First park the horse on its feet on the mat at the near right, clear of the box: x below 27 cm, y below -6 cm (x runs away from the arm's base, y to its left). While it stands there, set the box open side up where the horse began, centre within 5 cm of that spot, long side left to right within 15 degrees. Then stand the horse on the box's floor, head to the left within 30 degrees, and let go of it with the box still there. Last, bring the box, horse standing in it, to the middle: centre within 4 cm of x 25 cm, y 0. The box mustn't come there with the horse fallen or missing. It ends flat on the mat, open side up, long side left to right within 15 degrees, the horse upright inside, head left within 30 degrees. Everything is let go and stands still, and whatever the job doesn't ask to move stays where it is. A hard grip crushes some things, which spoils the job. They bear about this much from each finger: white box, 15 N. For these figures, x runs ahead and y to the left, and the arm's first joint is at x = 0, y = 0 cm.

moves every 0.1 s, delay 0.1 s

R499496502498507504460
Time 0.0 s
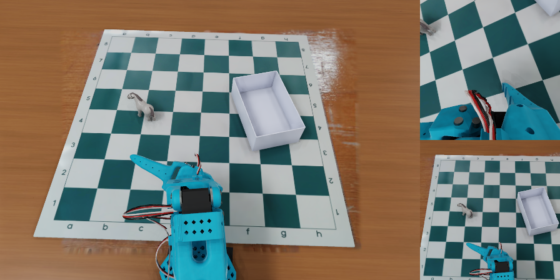C558 R492614307495584554591526468114

R499492503496514509460
R499489504496516510460
R499489504496515509460
R499488506495515509466
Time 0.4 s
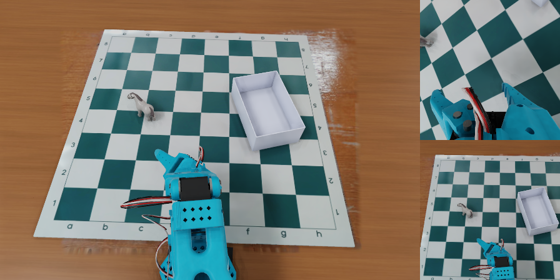C558 R492612307495587549581533451066

R498487507495516509479
R498486508496516509492
R499486509495516508500
R499488510495516508500
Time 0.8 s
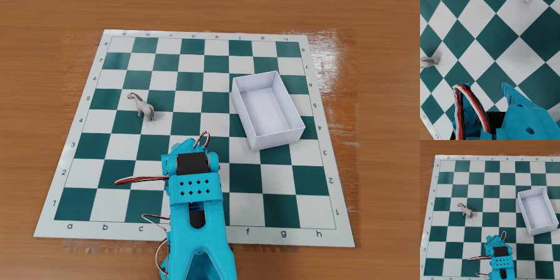C558 R492607310495590544563537432039

R499490510495516508500
R499493508494516507500
R499495507494517507500
R498496507494517507500
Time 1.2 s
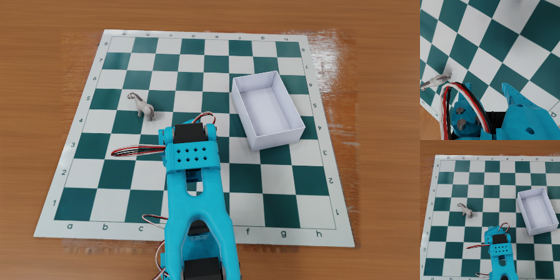C558 R491603314495592540540538417039

R498497507494517507500
R499498508494517506500
R499498508494517506500
R499499508494518506500
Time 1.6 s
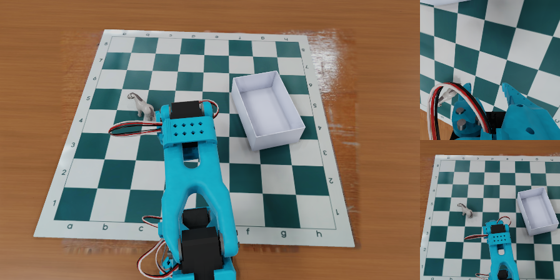C558 R491602318495594534515535407039

R498500508494518506500
R499500504496510503500
R499500503497508502500
R499500505496513503500
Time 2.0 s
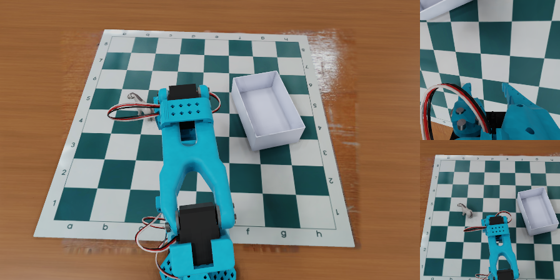C558 R491602321495595530494530405039

R499500505495512503500
R499500505496511503500
R499500505496513503500
R499500504496512503500
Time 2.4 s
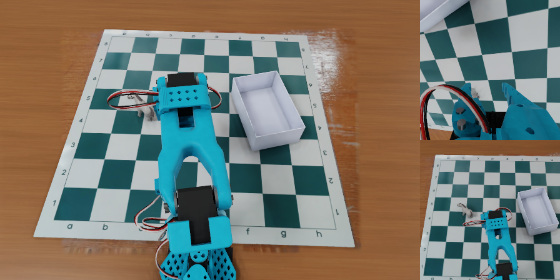C558 R491602323496596527476525406039

R499500502497506501500
hold
hold
hold
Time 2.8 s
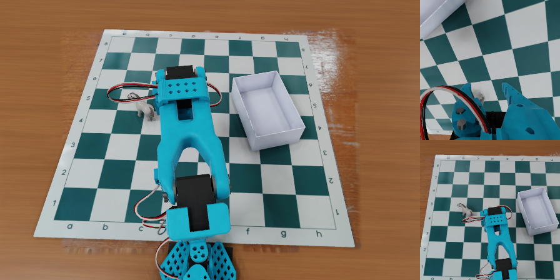C558 R490602324496597525469523408039

hold
hold
hold
R491500507499503502500
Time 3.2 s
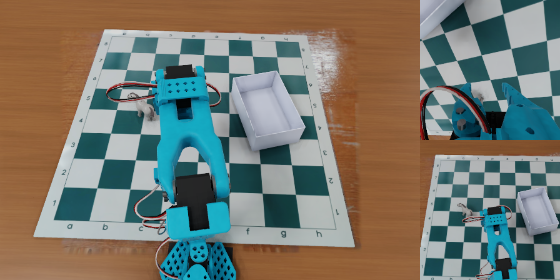C558 R490602324496597524469522408039

R482500514498506503500
R477500518498507503500
R476500519498507503500
R478500517498506502500
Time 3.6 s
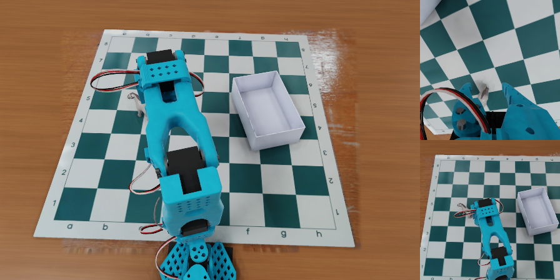C558 R483602330494598522460518410039

R481500515498506502500
R484500513499507502500
R486500511498507502500
R487501510498506501500
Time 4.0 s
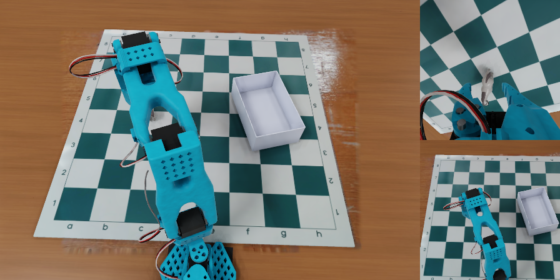C558 R475602336494598519451513414039

R489503510499506501500
R491507508499506501500
R492508508499506501500
R493516507498506500500
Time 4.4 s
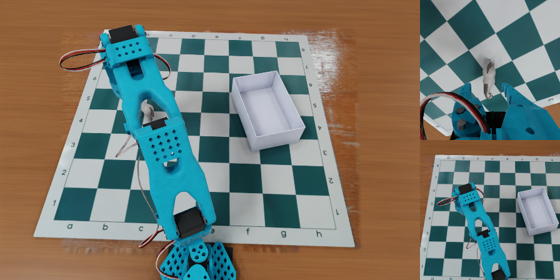C558 R470604339494598517443511418039

R495523507499505500500
R499524507
R502522507
R503516504
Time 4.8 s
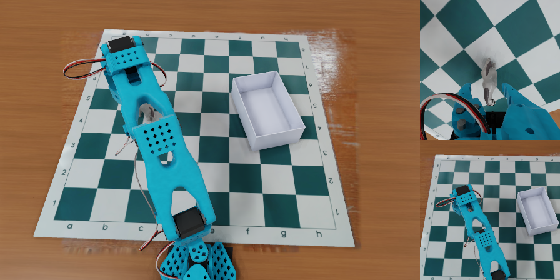C558 R468612342494598517439510421039

R505505503500500500489
R505499504500500500489
R504499504501500500492
R505500503
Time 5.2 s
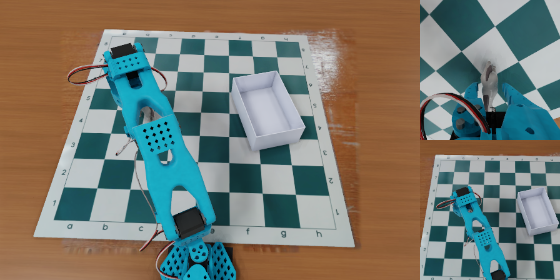C558 R468614343494599516439509421029

R504500502500500500472
R504501501500501500472
R503492502502500501481
R504485502502500501481
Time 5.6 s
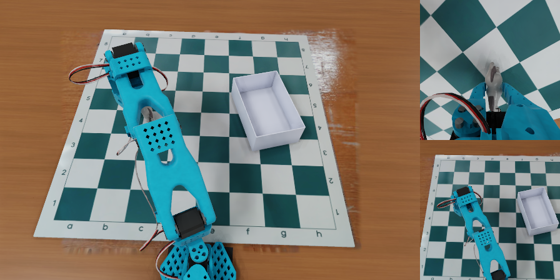C558 R469614343494599516439509421020

R506481501502501501481
R508481499
R507488500
R504495500
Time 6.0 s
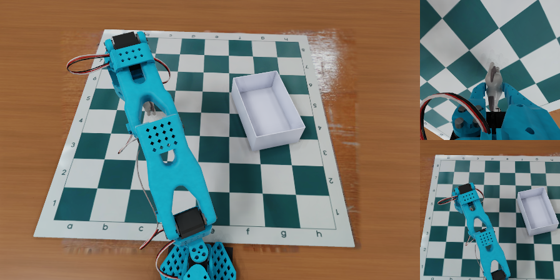C558 R470608343494598518439510422020

R503500500
R502500501
R502499501
R502499501
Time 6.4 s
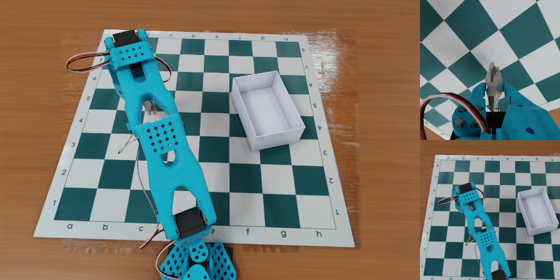C558 R471608342494598517439510422020

hold
hold
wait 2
R507498497500494498507
R515497495499488497500
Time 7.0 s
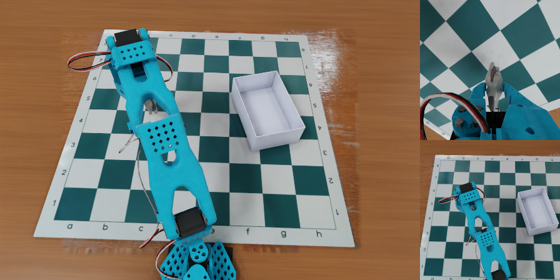C558 R471607342494598517441510420020

R522495492498488496500
R524495489498489496500
R527492487499490497500
R530492485498491497500
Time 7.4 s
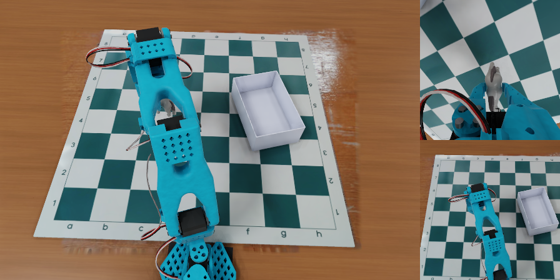C558 R481605339497599514456511411020

R522494490499494498500
R522495489498493498500
R527493486497490498500
R520494489498494499500
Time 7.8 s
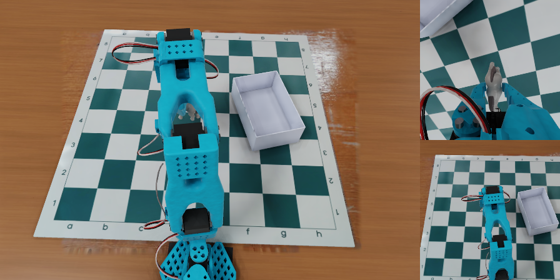C558 R492602334498599513468511406020

R518497488496493499500
R525496486496490499500
R529496485496490499500
R526498486496489499500
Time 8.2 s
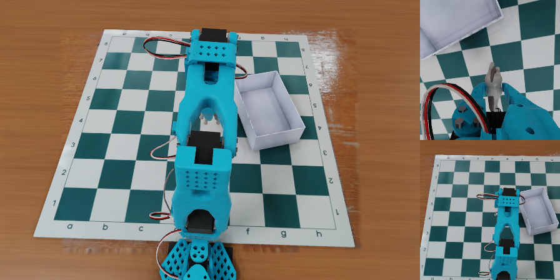C558 R502600330499600510481509402020

R526499486496489500500
R526500487497489500500
R525501488497489501500
R525501488497489501500
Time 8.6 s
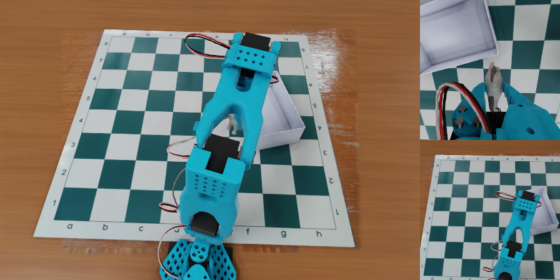C558 R514599325499600506498506400020

R525501488497489502500
R525500488498489502500
R526499488499489501500
R526499489501489500500
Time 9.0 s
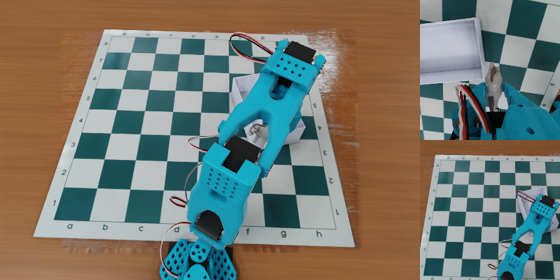C558 R525600320497600502516502401020

R528501488502490500500
R529503488502489499500
R523508490500489501500
R516513492498489503500
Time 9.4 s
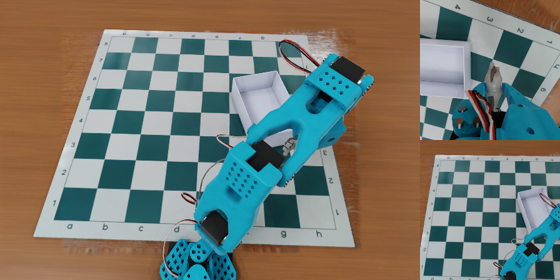C558 R536601315497600504532504405020

R510513495498489504500
R505511498498489503500
R502511500498488503500
R502511499498488504500
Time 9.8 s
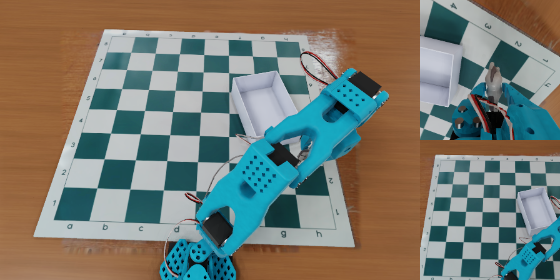C558 R540606313492600500548503412020

R501511499498488504500
R500511499498489504500
R499510500498491504500
R500509501499493503500
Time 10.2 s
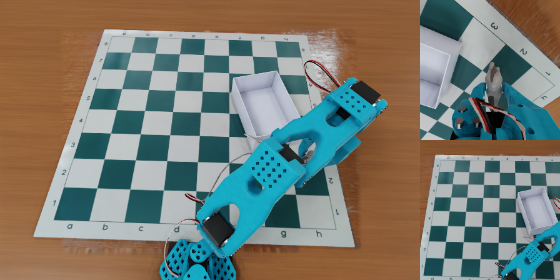C558 R540611313488599496562504421020

R500507500499495503500
R500506500499498502508
R500507500
R500508500
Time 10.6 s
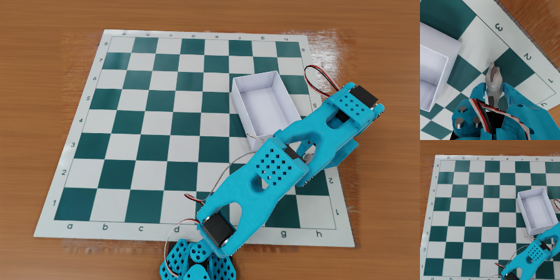C558 R540614313485599493566505425020

R500506500
R499504500500500500514
R500502500
R500501500500500501496
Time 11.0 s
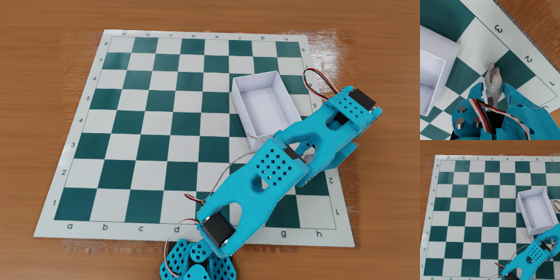C558 R540615313485599494566505425027

R500501500500500501495
R499501500500500500495
hold
hold
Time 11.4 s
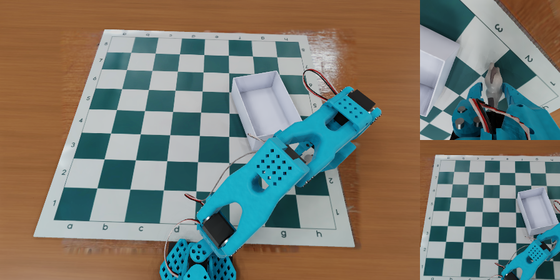C558 R540615313485599494566505425025

hold
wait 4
R502499498500499501513
R504498495500500501513
R506485497503500497509
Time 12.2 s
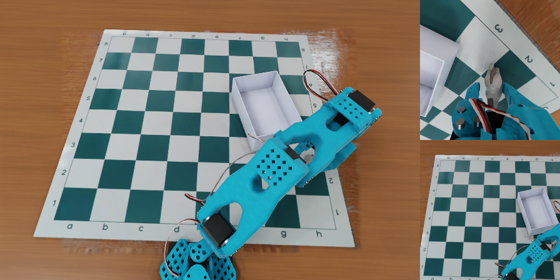C558 R541615312485599494566506425031

R506473501506500493500
R506470502508500490495
R504473501507499491495
R501484500504499495495
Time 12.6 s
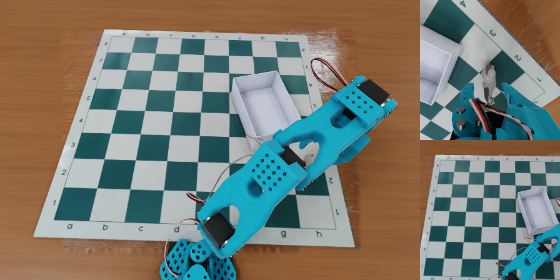C558 R543606313496600503567505426034

R499496499500500500495
R498500498499500501495
R498499498499500501495
R499499499
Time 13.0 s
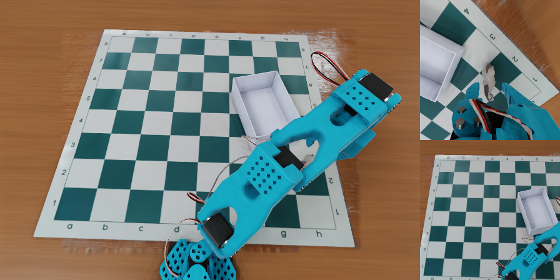C558 R544604313498600505567505426027

hold
hold
hold
hold
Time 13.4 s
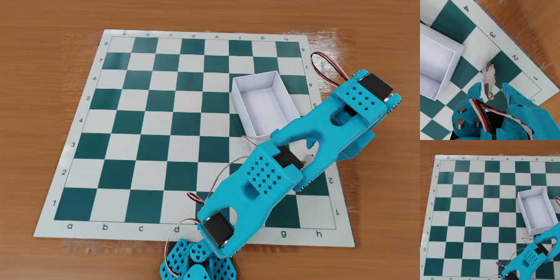C558 R543604312498600504567505426026

R493500507499507501500
R487499516499515501500
R482499522499517501500
R480500524499517500500
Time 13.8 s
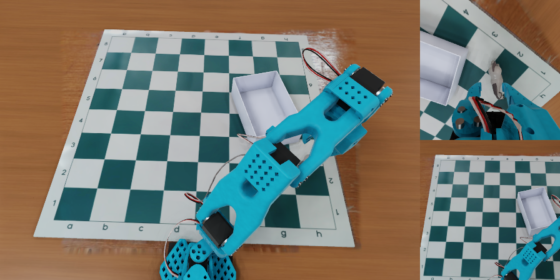C558 R541604316497600504555505416026

R480502524499517500500
R480504524499517500500
R486513518499514501500
R492519513499510500500
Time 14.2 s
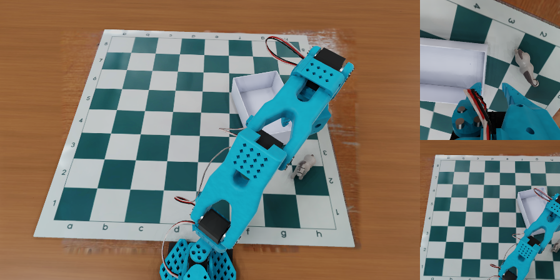C558 R533605324497600503531504405026

R495523507499506500495
R495523505499501500495
R496514504500500500493
R496505506500500500493
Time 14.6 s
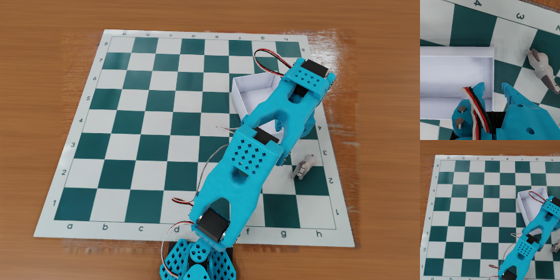C558 R532613327497600502524503403021

R496501508500500500493
R497500507500500500493
R497499504500499500494
R497500502500499500495
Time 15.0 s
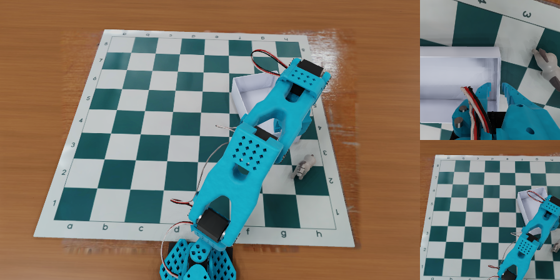C558 R531614328497600502524503403012

R498500503500499500495
R498500503500500500495
R498500503501500499495
hold
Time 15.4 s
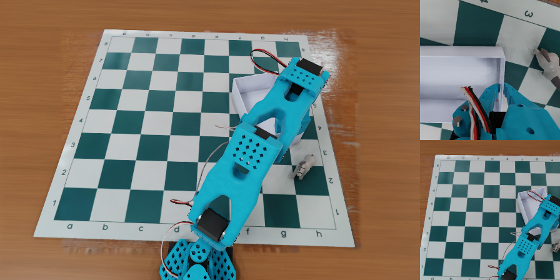C558 R531614329497600502524502403002

hold
hold
R500500500500500500507
R499495500
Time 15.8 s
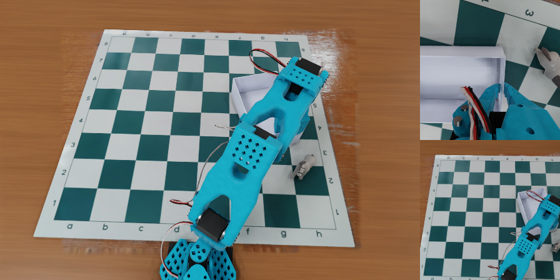C558 R531614329496600502524502403002

R498489500
R496484501
R496481503
R498487502
R500494501
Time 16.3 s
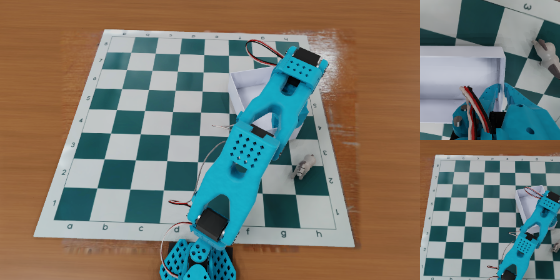C558 R529609329496600500524501403002

R501497501
R501497501
R501497500
R501497500
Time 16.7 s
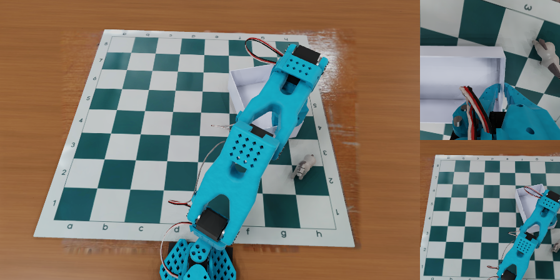C558 R529609329496600500524501403002

R501498500
hold
hold
hold
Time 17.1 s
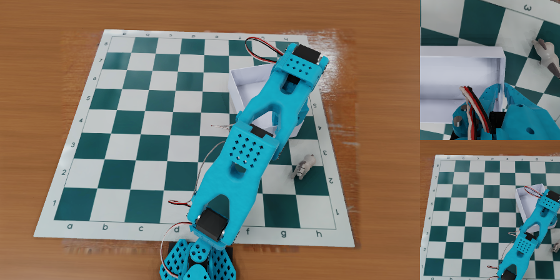C558 R529608329496600501524502403002

hold
R491500507500492500500
R482501514500484499500
R473502519501480499500
R471503519501482499500
R482501512501489499500
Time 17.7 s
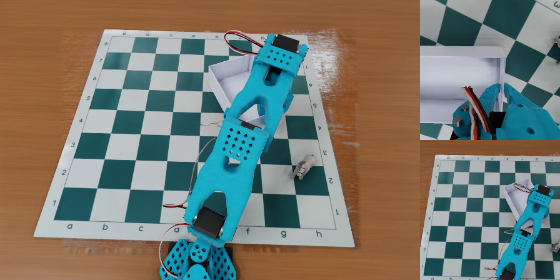C558 R521607335498600503542504409002

R480502508500489499500
R471502509500484499500
R477502507500487499500
R478502502498489500500
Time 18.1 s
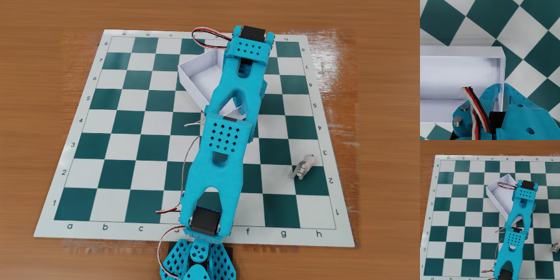C558 R511607339499600504558504418002

R471502501497486500500
R477503501498488500500
R478503497497488500500
R470503494496485500500
